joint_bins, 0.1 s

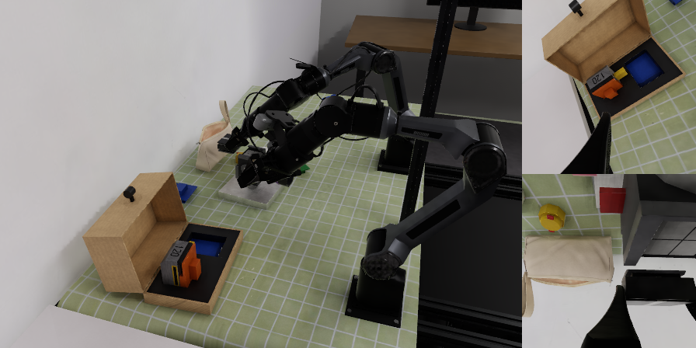R joints 46 117 -94 -43 49 -108, 431 -13 156, 70 -7 -71, 10 100 0, 60. L joints 0 55 -52 0 48 32, 259 307 253, 71 -2 -70, -36 -87 -34, 81. Camera 0 1059 745, 27 -81 -52, -95 -32 0

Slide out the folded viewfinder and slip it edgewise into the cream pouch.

126 127 127 131 127 137 48 128 128 128 128 128 128 207
